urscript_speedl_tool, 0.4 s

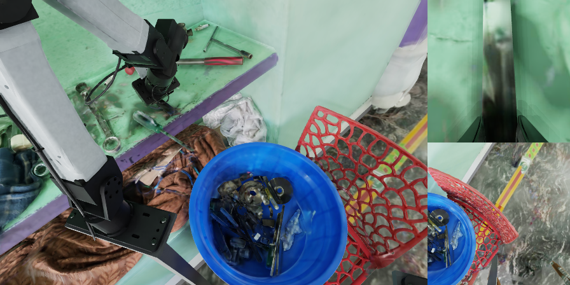R 413 104 244, 13 88 46, 95 2 -31, 98. L -234 395 511, -47 73 49, 74 3 67, 22. Camera 410, -12 77 62, 99 15 0

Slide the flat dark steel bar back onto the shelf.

speedl(in_tool([0.000, 0.000, 0.000, 0.00, 0.00, 0.00]), a=5) # right
rq_move(0) # right
speedl(in_tool([0.032, 0.000, 0.030, 0.00, -0.01, 0.00]), a=5) # left
rq_move(208) # left
